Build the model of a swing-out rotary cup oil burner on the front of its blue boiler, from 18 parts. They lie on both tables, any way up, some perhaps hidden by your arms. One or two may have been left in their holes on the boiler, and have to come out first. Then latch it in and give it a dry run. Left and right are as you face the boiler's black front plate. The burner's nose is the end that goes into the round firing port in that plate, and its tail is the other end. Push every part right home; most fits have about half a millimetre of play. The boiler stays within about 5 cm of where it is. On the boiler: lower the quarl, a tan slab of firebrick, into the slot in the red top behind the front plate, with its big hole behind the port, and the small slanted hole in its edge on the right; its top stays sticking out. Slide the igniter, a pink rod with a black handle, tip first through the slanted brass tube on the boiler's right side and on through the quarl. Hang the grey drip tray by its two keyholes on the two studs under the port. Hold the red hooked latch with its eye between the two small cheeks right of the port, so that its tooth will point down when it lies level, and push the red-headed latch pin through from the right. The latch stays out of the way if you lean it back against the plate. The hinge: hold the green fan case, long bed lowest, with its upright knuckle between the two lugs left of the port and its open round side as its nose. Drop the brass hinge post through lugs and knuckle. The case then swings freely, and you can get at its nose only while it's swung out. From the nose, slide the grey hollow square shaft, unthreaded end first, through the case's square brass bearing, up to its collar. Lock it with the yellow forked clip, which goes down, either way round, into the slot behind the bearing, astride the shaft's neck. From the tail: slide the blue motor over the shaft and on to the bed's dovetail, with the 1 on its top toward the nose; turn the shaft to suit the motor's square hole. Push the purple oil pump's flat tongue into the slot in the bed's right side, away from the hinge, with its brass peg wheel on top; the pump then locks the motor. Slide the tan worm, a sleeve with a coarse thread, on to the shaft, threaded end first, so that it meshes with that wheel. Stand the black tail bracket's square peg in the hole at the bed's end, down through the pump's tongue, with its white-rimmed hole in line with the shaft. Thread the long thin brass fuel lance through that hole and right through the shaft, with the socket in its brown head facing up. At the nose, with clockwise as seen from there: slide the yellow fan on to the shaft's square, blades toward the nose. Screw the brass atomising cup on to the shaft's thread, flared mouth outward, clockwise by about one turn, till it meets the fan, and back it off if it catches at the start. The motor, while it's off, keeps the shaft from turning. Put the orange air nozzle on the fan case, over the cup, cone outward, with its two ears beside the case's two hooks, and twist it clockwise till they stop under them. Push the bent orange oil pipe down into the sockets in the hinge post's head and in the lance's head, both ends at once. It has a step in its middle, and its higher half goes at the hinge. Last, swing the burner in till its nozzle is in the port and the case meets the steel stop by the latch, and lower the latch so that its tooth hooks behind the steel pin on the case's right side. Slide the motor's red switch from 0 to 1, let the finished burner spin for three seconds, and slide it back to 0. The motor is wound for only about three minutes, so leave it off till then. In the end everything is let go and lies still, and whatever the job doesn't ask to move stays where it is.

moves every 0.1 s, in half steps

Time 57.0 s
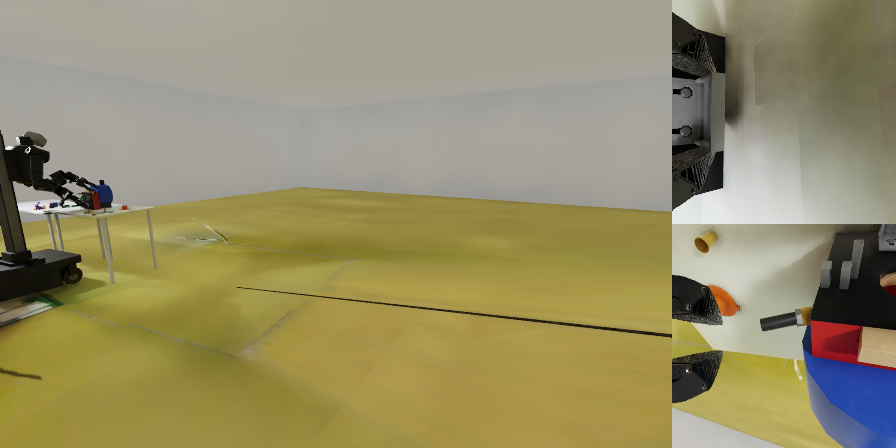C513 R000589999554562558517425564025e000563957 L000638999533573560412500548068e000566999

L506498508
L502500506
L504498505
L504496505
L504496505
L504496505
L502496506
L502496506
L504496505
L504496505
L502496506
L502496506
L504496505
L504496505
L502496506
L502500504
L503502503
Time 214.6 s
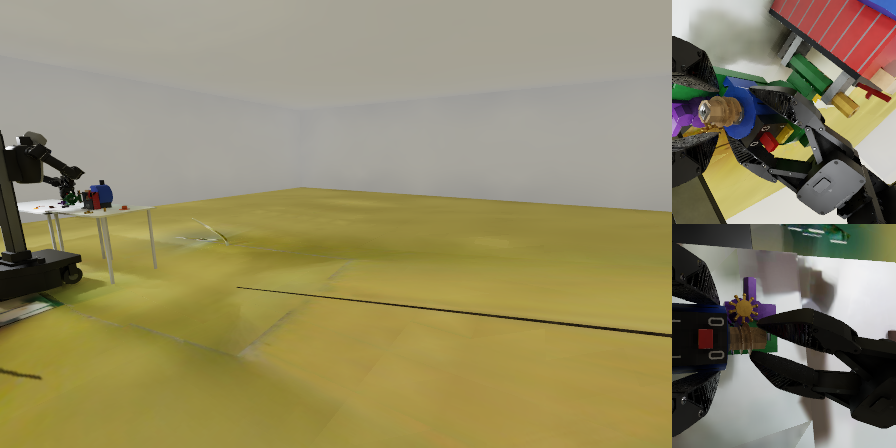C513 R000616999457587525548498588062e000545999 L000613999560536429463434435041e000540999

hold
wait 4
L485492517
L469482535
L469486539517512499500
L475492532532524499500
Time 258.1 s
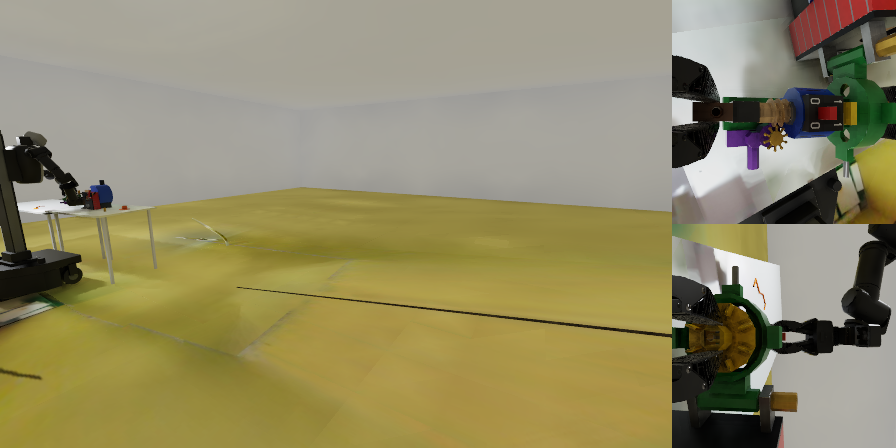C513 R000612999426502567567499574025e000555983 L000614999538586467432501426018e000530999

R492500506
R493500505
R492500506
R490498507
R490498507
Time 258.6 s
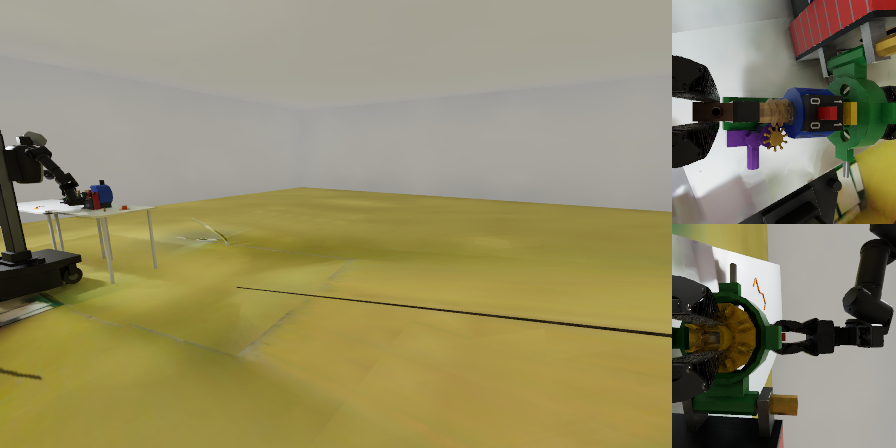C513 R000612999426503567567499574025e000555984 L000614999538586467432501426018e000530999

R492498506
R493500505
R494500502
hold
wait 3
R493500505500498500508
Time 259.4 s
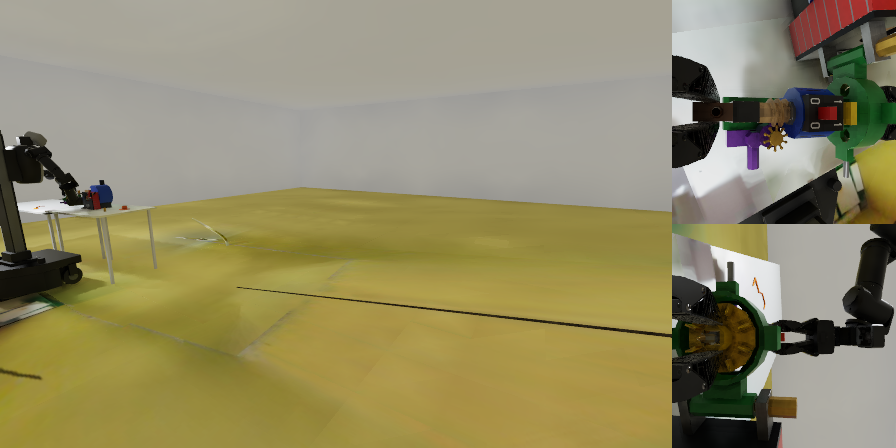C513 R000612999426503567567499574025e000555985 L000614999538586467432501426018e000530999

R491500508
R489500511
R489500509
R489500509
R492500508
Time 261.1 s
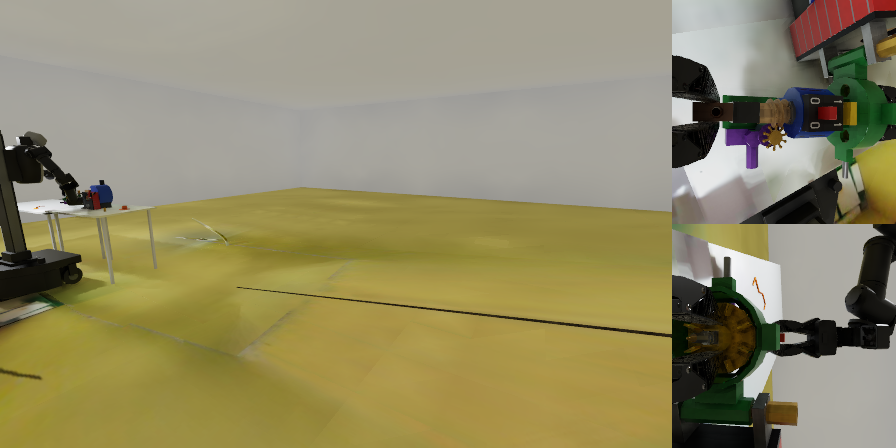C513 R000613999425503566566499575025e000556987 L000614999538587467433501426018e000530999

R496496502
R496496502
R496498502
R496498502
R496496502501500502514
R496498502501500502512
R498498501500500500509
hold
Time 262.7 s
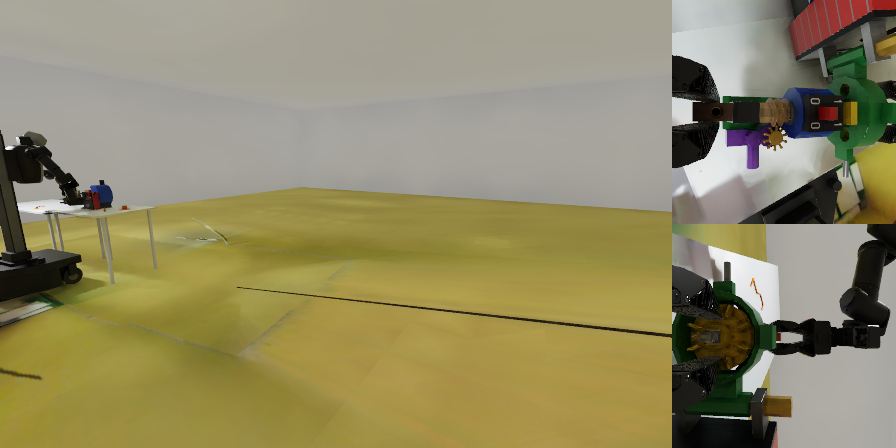C513 R000611999425502566566498575036e000555985 L000614999538586467432501426018e000530999

R551508450
R550504449500488485500
R551502446504474468500
R566490446507466456519
R575486442509462450519
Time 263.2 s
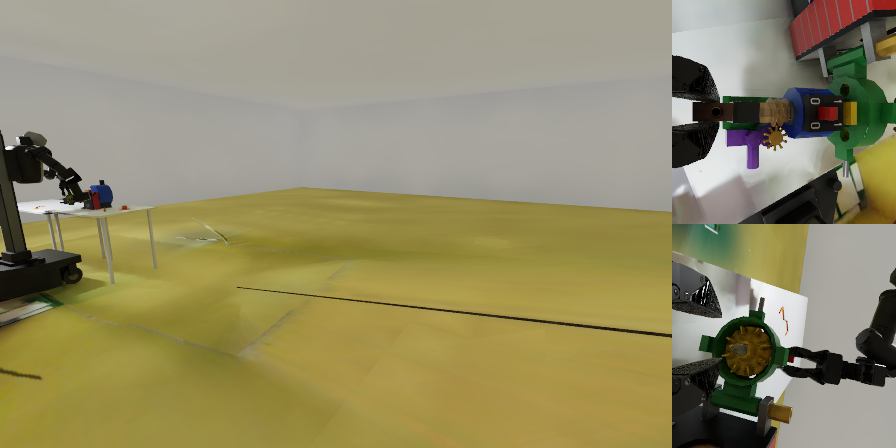C513 R000611999417515554552485584040e000544980 L000614999538586467432501426018e000530999

R586482442511460448514e557416476
R590482447509458449506e546422474
R595482458509460450500
R597486463511462450500
R600494469511460448500
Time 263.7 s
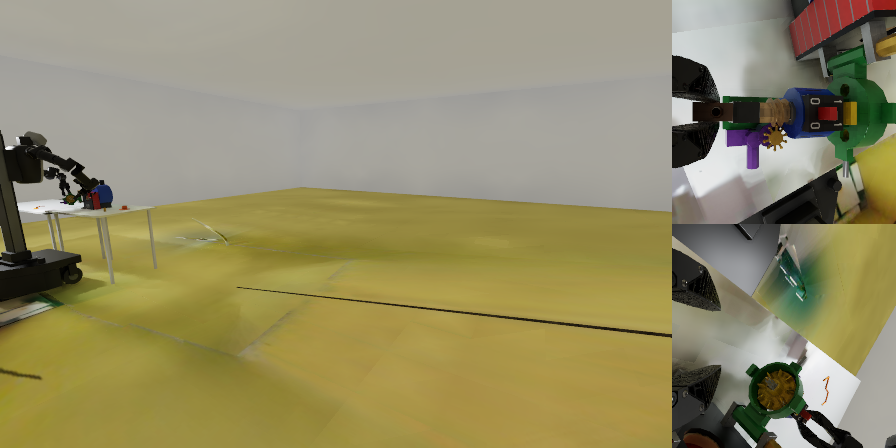C513 R000608999419555521498463593055e000524976 L000614999538587467432501426018e000530999

R602496474511460448500
R606500488511460450500
R610508493509460450500
R613514505509462449500
R613518511511462448500
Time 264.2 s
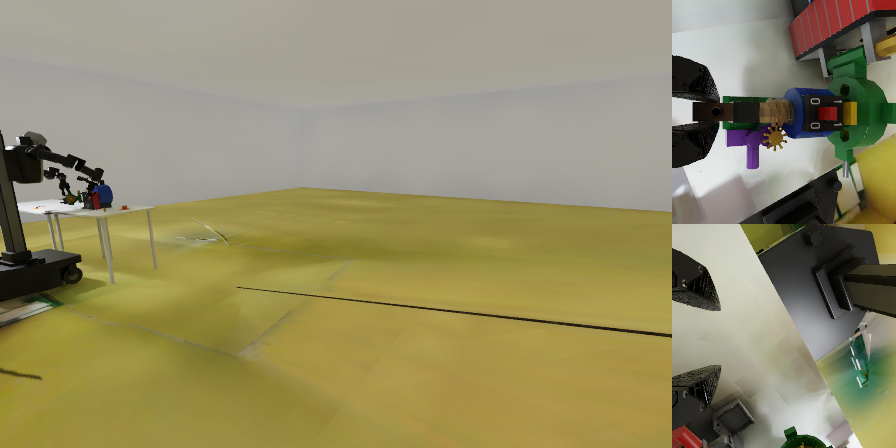C513 R000611999449586501447468579055e000518980 L000614999538587467432501426018e000530999

R615522521511460450500
R619526524509460450500
R610526529509466455500
R600526531509470459500e492520532
R580524529506476469500e491520530
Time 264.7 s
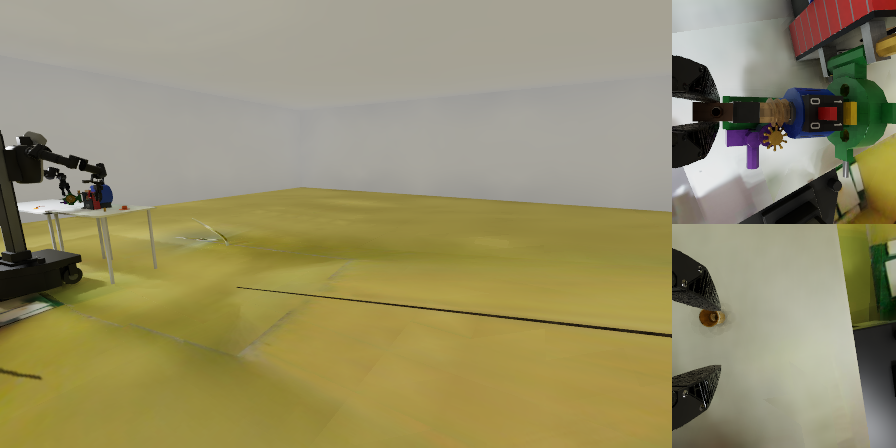C513 R000618999489599498415492553055e000520988 L000614999538587467432501426018e000530999

R559524527506482478500
R544518516502488484500
R529510512500494489500
R515506505
R506504500
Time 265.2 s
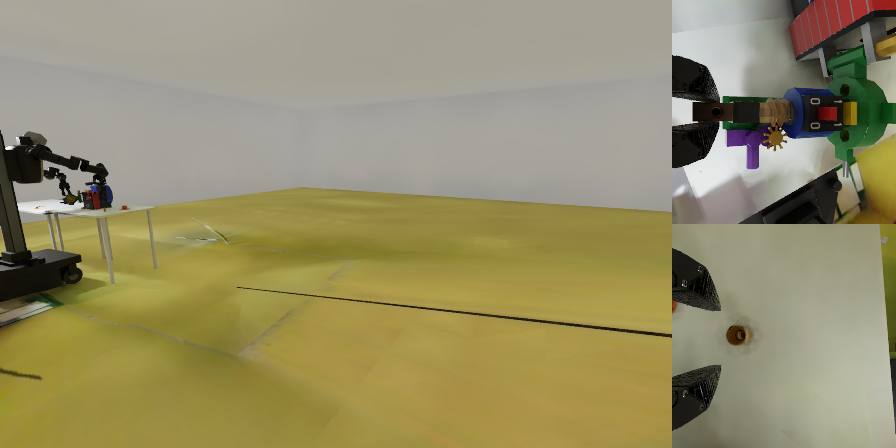C513 R000621999500600500411500545055e000522992 L000614999538587467432501426018e000530999

R505502496
R503502497
R502502495
R502504495
R504504494
R504502494
R504502494
R504504494
R504504494
R504504494
R504502494
R503530492
R505558491500500500500
R500564489
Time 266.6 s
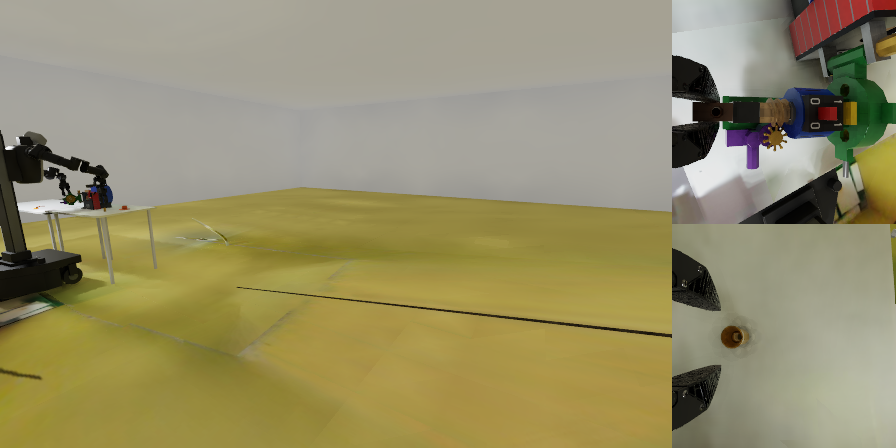C513 R000627999500600501411500545055e000524994 L000614999538587467432501426018e000530999

R501558491
R500542496
R500530494
R502518495
R501514493
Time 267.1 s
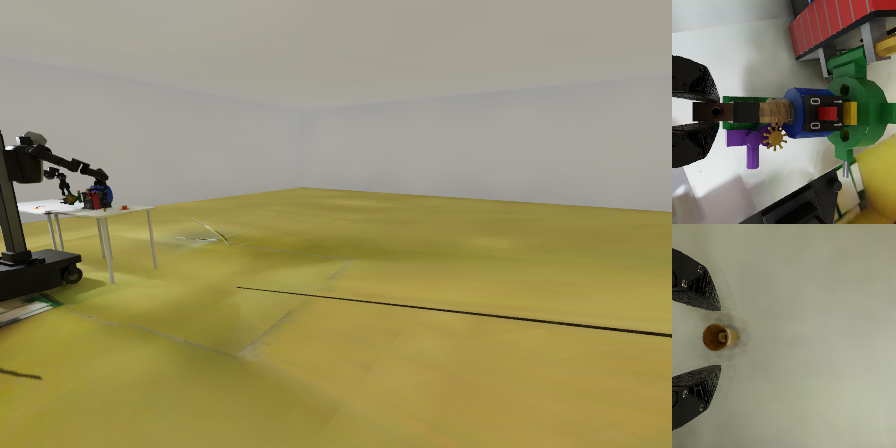C513 R000635999500600501411500545055e000527996 L000614999538587467432501426018e000530999

R502508495499500498460
R500504496499500498460
R502502495498500501460
R502502495498500501472
R503502497499500498473
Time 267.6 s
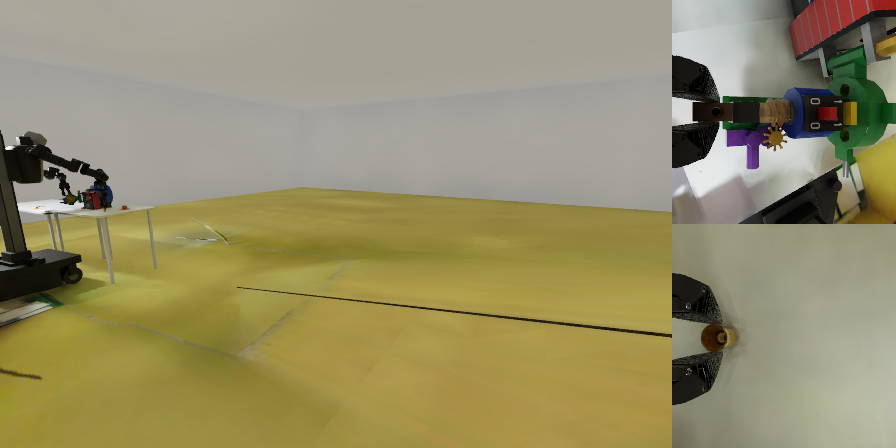C513 R000636999500600500411500545027e000527996 L000614999538587467432501426018e000530999

R503502497499500498473
R502502495500500500473
R502496495
R502488495
R503472497
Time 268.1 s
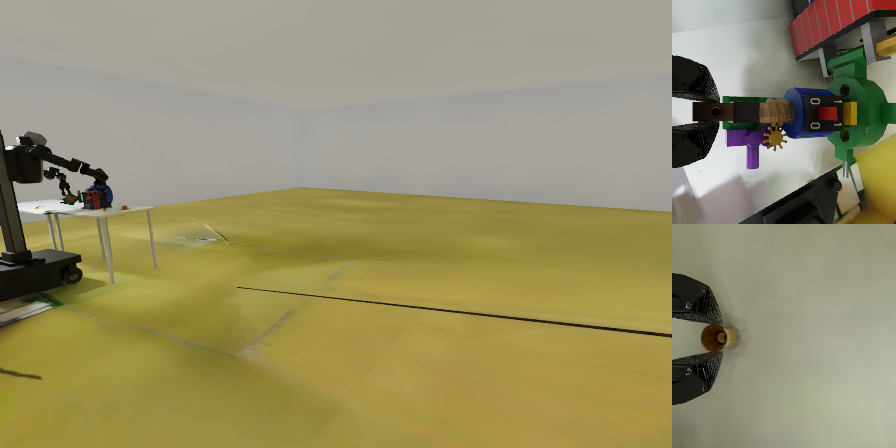C513 R000635999500600500410500544027e000527995 L000614999538587467432501426018e000530999

R504458498
R504452500
R504452500
R506472500
R506490500
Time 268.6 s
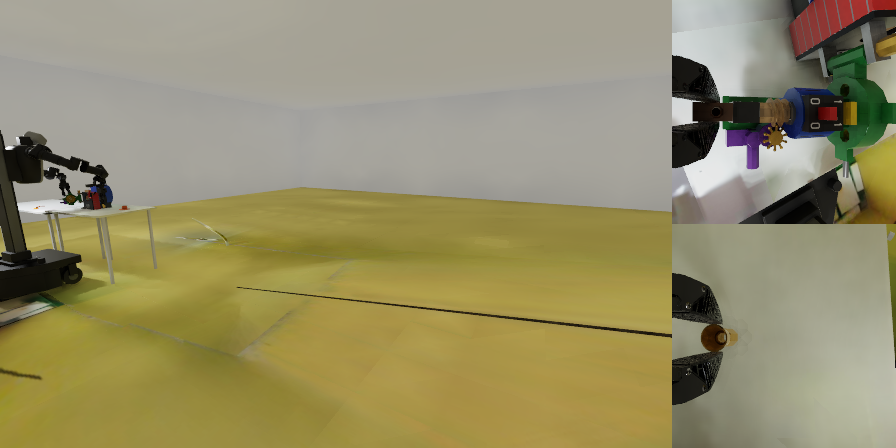C513 R000625999500600501410500545027e000523993 L000614999538587467432501426018e000530999

R503500497
R503500497
R503500497
R503500497
R503500497
R503500497
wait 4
R479498502509498505490
R458496505518496512490
R434494504527490519490
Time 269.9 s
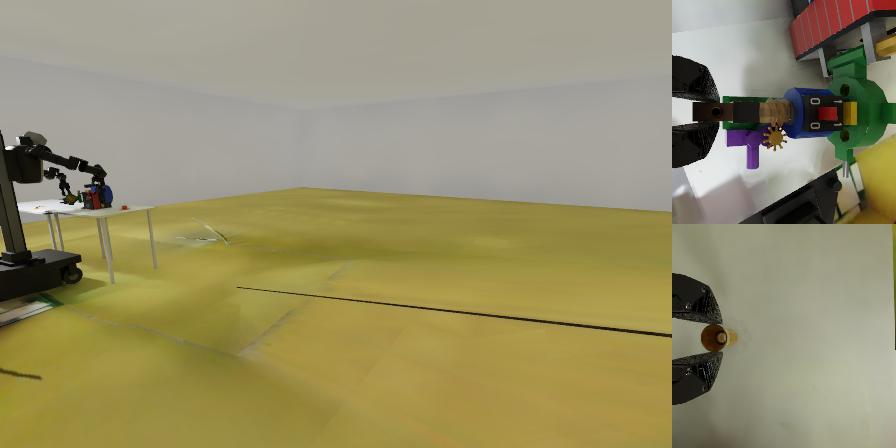C513 R000624999496600507410493543027e000522988 L000614999538587467432501426018e000530999

R419492504534488523490
R400490501540486527490
R391490498545484529490
R383490491544482531490
R380492488544482531490
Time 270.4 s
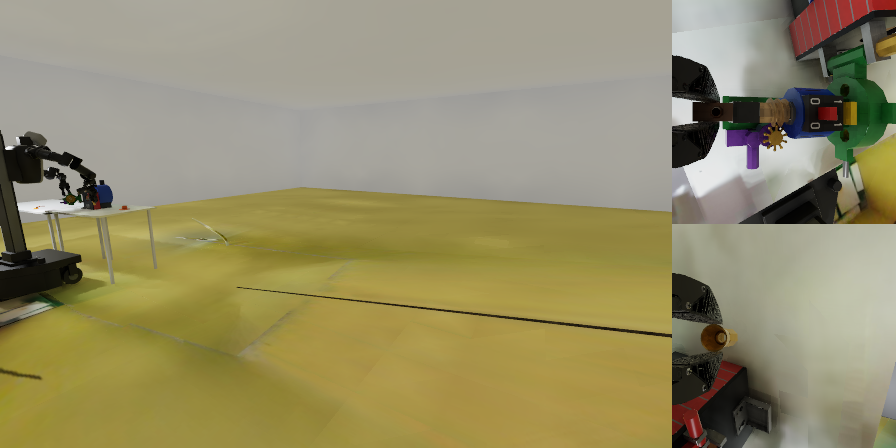C513 R000619999467582547413454519027e000513968 L000614999538587467432501426018e000530999

R377492487543484530490
R374492484541484530490
R374492484542484532490
R375492486542484532490
R378494489542484532490
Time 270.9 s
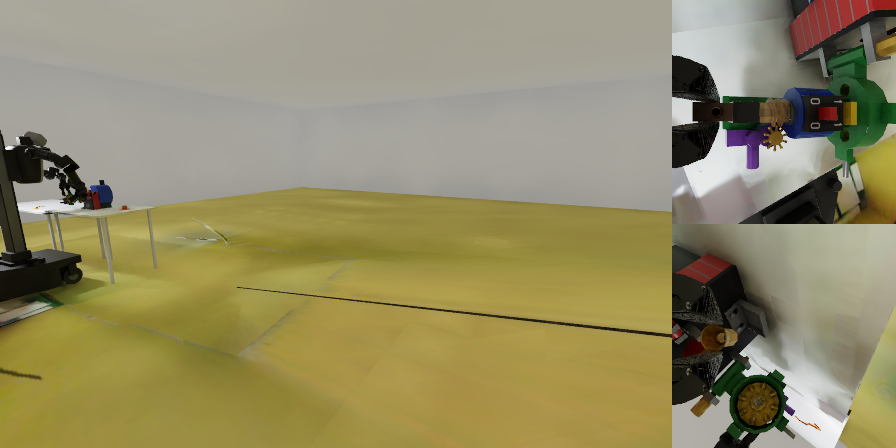C513 R000614999440544567429432482027e000520963 L000614999538587467432501426018e000530999

R383494495544486533490
R400496501540486529490e446606501
R415500505537488526490e438602507
R447498518531494522490
R458502518524492516490
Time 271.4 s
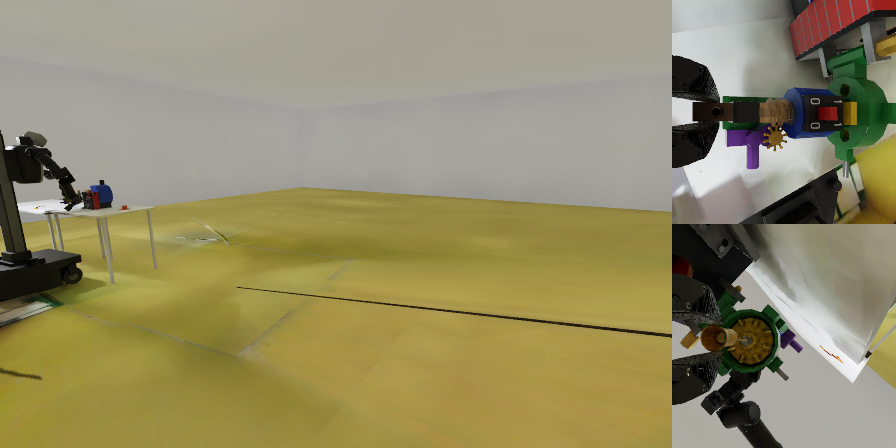C513 R000612999428506569449428453027e000542965 L000614999538587467432501426018e000530999

R470502521514496507490
R472502527
R483500516
R491498504
hold
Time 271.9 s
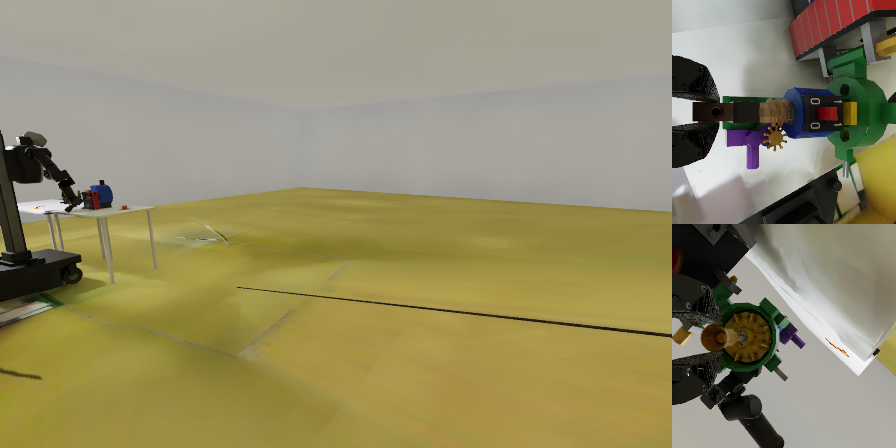C513 R000612999427500568452430448027e000548968 L000614999538587467432501426018e000530999

hold
R499500498502496499490
R499502498504494498490
R495502509
R483500516
R484498513
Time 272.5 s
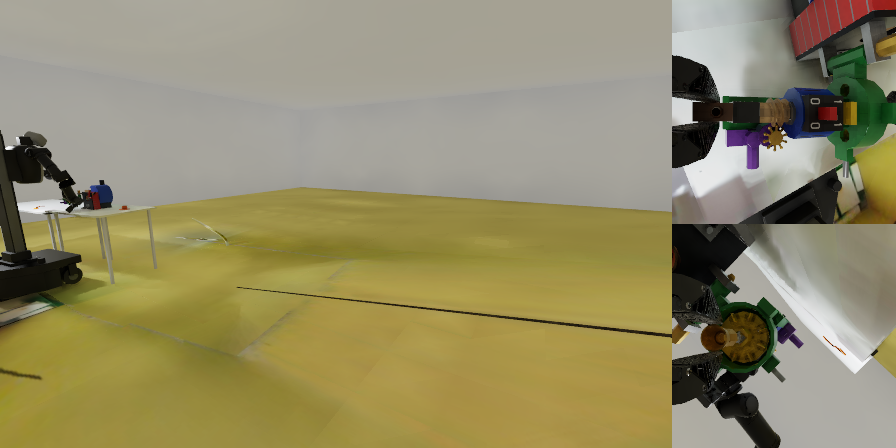C513 R000613999425500566452431446027e000549970 L000614999538587467432501426018e000530999

R488498507
R492498506
R490498507
R490498507
R490498507
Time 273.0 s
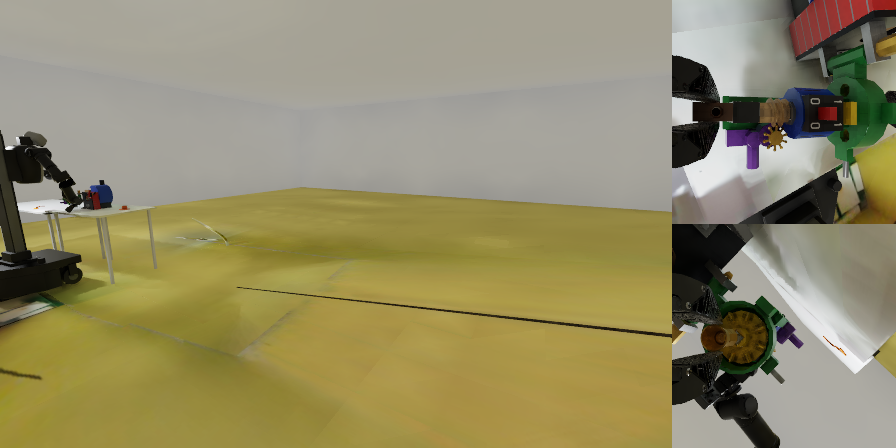C513 R000613999425500566452431446027e000550971 L000614999538587467432501426018e000530999

R489498509
R487498510
R491498508
R488498507
R490500507
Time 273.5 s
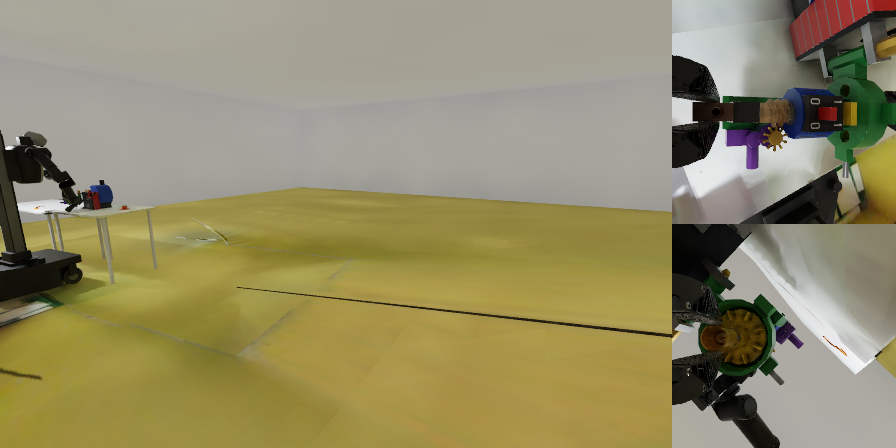C513 R000612999425500566452431446027e000550971 L000614999538587467433501426018e000530999

R490498507
R492498506
R493500505
R492500506
R493500503
